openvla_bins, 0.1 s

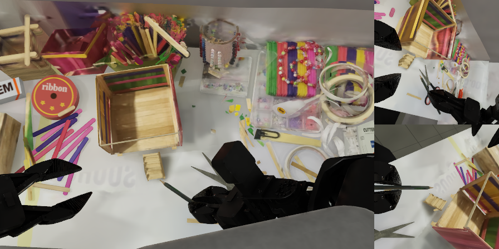R 15 147 769, -57 9 81, 57 -67 48, 7. L -182 100 705, 72 -18 67, 44 87 -24, 42. Camera 897, 0 -28 -96

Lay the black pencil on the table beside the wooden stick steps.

123 127 127 132 132 107 0 139 132 134 127 131 141 96
